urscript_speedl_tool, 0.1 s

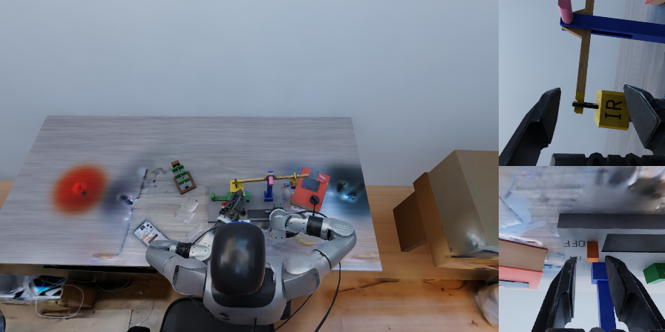R 82 1002 369, 0 87 50, -100 1 -2, 26. L -43 878 381, 51 -6 86, 12 99 0, 61. Camera 1049, -2 87 50, 100 2 0

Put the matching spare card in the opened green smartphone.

speedl(in_tool([0.006, -0.002, -0.082, 0.00, 0.00, 0.00]), a=5) # right
rq_move(171) # right
speedl(in_tool([-0.108, -0.035, -0.107, 0.58, -0.57, -0.86]), a=5) # left
rq_move(43) # left
